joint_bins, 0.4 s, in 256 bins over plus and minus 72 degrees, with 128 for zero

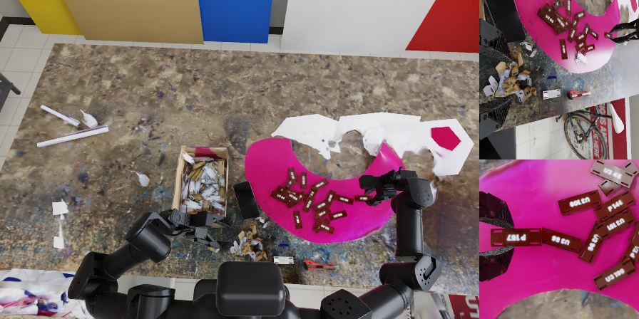R joints -46 -56 33 -59 21 -12 89, 476 -514 51, 0 11 -99, 100 3 0, 27. L joints -13 54 -9 -154 26 65 -65, 266 67 187, -3 -72 -69, -100 4 1, 50. Camera 75 15 1280, 41 2 -91, 5 -100 0

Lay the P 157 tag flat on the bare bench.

151 116 115 74 109 166 132 38 85 96 77 150 115 154 145 134
